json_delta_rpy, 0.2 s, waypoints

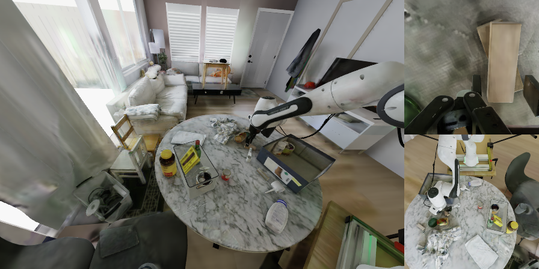R 653 -228 37, 0 0 -100, -17 99 0, 45. Camera 381 449 609, 60 -50 -63, -61 -79 5

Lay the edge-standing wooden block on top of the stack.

{"arm": {"position": {"x": -9.9, "y": 13.8, "z": 42.7}, "rotation": {"roll": -0.5, "pitch": 4.8, "yaw": 6.4}}}
